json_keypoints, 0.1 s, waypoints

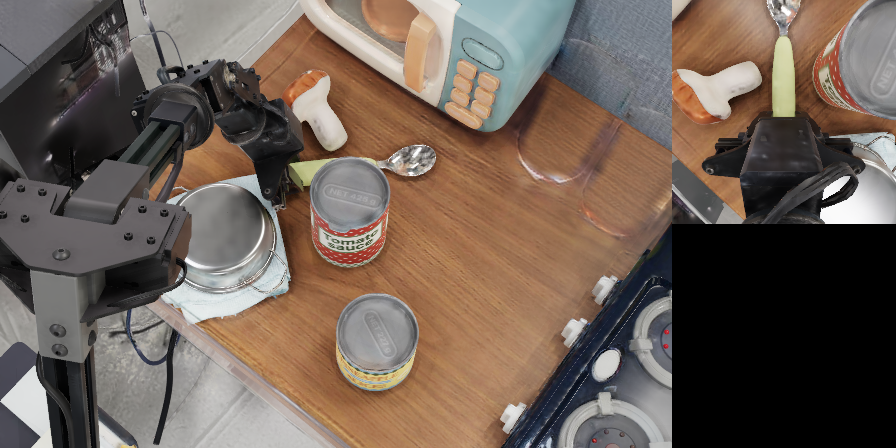R 342 144 17, 25 -23 -94, -67 -74 1, 20. Camera 39 -178 852, 32 28 -91, 65 -76 0
{"arm": {"points": [312.3, 171.4, 130.4, 355.5, 159.1, 17.3, 328.5, 129.0, 17.5]}}

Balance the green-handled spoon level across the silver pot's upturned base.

{"arm": {"points": [315.0, 168.6, 132.0, 353.6, 150.8, 19.1, 336.0, 131.9, 19.0]}}
